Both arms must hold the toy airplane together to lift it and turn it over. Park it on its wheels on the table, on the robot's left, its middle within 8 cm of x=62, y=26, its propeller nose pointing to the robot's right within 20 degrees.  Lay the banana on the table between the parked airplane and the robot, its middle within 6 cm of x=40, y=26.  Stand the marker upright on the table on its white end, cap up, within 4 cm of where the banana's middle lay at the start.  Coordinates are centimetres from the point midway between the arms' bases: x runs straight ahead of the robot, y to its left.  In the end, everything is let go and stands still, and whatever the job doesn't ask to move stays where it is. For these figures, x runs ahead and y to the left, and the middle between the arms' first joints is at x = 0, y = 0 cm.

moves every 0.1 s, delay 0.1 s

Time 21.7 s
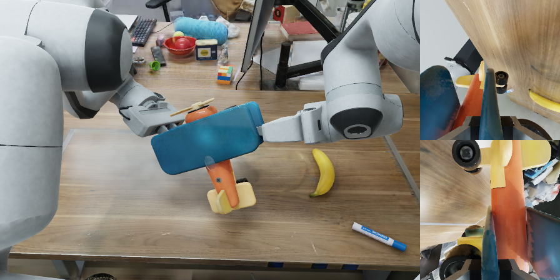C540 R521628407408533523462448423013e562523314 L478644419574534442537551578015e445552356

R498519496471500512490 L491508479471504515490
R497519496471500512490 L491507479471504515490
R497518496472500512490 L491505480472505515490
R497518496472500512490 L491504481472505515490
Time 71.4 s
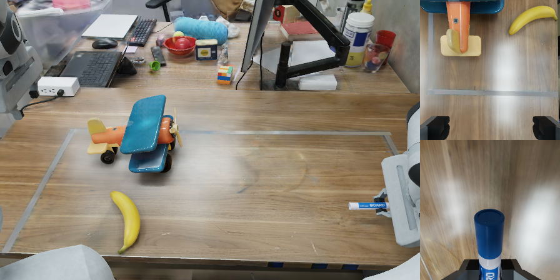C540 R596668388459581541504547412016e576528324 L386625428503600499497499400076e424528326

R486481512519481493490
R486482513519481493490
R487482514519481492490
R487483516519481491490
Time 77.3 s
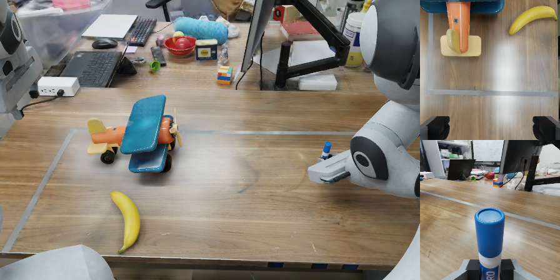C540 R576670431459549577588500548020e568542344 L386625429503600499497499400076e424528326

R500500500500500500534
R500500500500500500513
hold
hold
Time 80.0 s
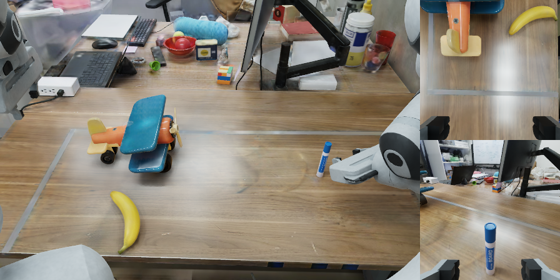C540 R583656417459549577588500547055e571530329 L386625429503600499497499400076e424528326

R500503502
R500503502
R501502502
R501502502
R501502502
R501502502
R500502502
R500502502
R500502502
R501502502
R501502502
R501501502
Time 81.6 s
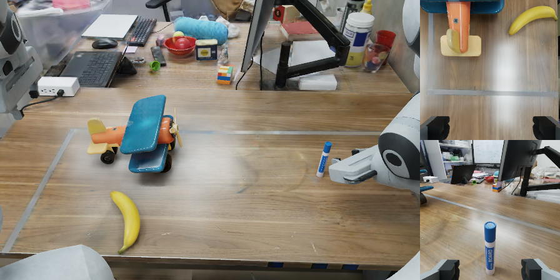C540 R583657418459550576588500548055e571530329 L386625429503600499497500400076e424528326

hold
hold
hold
hold
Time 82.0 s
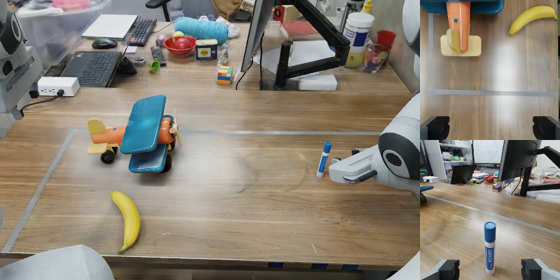C540 R583657418459550576588500548055e571530329 L386625429503600499497500400076e424528326

hold
hold
hold
hold
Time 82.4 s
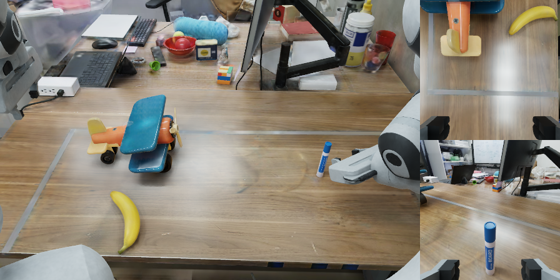C540 R583657418459550576588500548055e571530329 L386625429503600499497500400076e424528326

hold
hold
hold
hold
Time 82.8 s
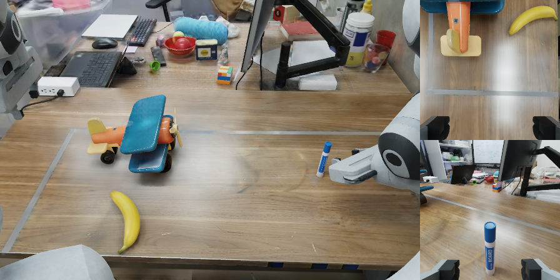C540 R583657418459550576588500548055e571530329 L386625429503600499497500400076e424528326

done
